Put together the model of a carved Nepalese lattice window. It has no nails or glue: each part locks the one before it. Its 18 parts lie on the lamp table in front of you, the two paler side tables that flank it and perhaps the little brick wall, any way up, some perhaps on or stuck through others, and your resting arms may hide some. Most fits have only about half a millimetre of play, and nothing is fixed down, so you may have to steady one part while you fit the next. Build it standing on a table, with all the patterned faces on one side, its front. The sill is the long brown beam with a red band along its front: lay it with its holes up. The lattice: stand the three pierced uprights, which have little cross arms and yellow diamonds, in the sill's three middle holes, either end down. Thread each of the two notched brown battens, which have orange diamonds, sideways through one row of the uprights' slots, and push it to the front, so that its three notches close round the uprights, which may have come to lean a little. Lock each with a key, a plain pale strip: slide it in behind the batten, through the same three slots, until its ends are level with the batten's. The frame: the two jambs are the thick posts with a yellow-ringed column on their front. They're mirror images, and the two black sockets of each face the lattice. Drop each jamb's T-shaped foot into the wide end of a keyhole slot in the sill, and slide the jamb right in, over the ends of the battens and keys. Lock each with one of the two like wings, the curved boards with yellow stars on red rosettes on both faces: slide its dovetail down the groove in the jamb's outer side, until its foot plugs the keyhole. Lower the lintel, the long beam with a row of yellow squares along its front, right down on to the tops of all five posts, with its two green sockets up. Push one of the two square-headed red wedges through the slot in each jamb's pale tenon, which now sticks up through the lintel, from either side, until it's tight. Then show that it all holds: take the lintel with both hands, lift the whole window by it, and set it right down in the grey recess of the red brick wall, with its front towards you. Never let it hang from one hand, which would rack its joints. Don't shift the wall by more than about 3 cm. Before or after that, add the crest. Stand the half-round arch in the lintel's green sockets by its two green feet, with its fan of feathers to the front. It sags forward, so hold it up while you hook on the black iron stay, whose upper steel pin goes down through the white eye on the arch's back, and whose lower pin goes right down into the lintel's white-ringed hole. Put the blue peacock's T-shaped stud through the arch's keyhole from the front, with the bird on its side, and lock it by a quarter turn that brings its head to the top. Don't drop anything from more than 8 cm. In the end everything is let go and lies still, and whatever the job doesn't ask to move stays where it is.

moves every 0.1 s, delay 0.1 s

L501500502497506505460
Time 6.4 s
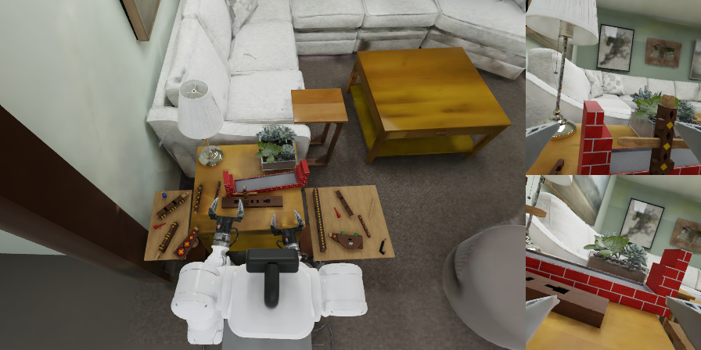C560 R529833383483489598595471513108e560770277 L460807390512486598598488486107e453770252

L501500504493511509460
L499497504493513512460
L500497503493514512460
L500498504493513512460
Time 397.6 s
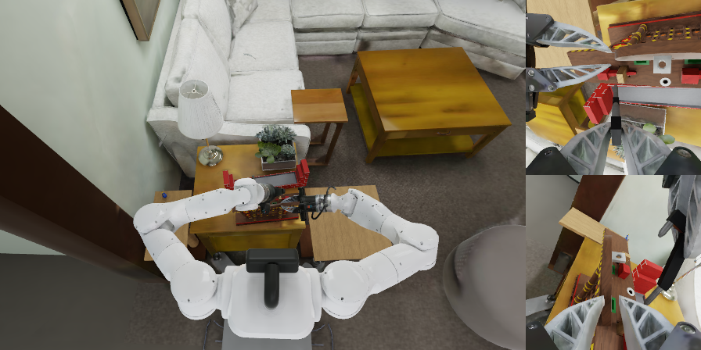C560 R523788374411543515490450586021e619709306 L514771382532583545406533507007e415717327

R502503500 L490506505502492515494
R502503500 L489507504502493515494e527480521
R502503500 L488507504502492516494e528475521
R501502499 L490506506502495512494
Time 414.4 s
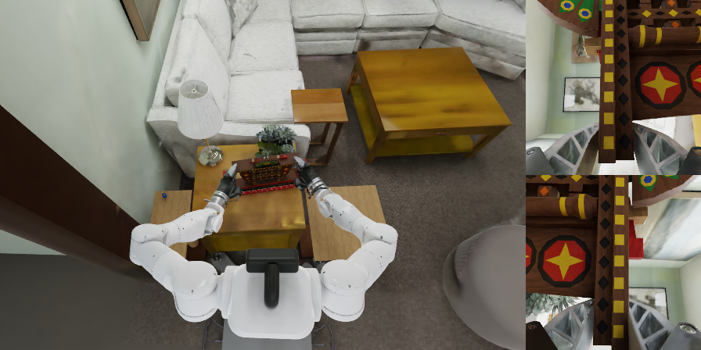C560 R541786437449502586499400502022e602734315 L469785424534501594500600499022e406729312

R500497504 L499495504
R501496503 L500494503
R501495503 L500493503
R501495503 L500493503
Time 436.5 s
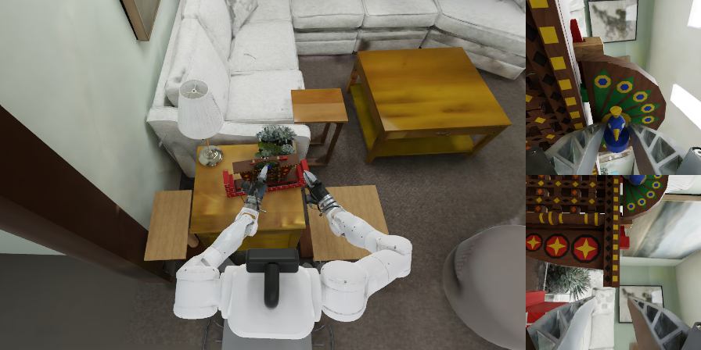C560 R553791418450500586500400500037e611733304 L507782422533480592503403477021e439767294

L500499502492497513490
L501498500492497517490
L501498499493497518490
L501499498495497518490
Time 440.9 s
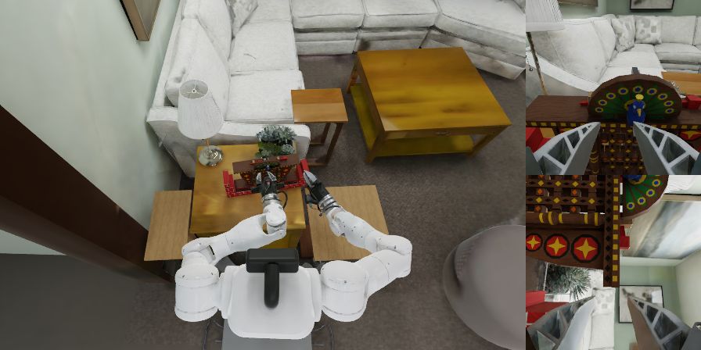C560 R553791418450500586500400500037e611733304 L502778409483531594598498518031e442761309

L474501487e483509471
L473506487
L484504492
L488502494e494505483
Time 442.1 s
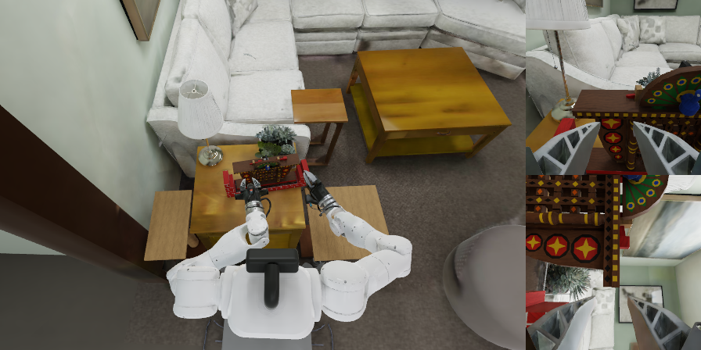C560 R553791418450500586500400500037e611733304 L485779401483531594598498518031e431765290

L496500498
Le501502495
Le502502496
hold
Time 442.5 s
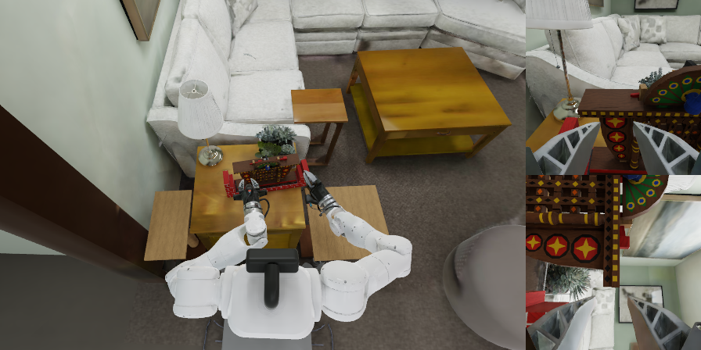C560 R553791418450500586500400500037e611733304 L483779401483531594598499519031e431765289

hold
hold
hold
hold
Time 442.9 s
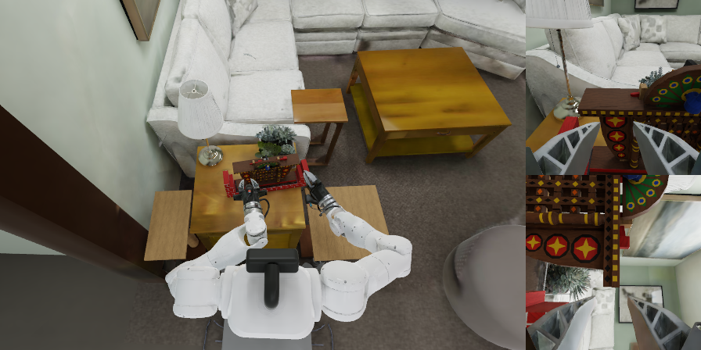C560 R553791418450500586500400500037e611733304 L483779401483531593598498519031e431765288

hold
hold
hold
hold
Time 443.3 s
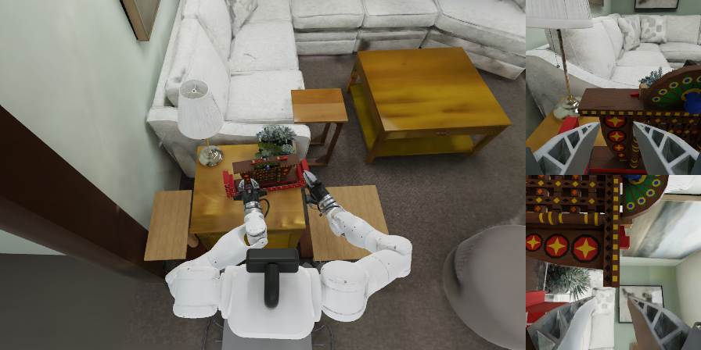C560 R553791418450500586500400500037e611733304 L484779401483531593598498519031e431765288

hold
hold
hold
hold
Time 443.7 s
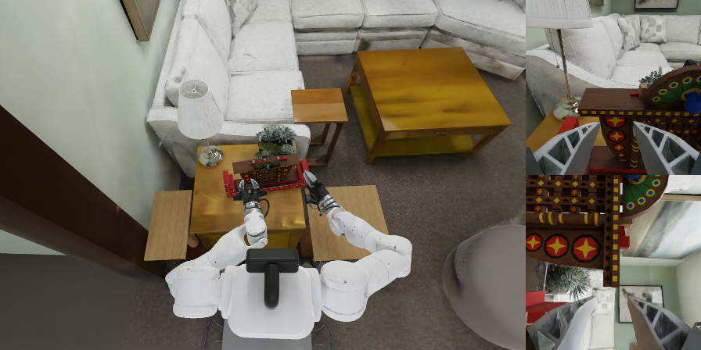C560 R553791418450500586500400500037e611733304 L484779401483531593598498519031e431765288

done
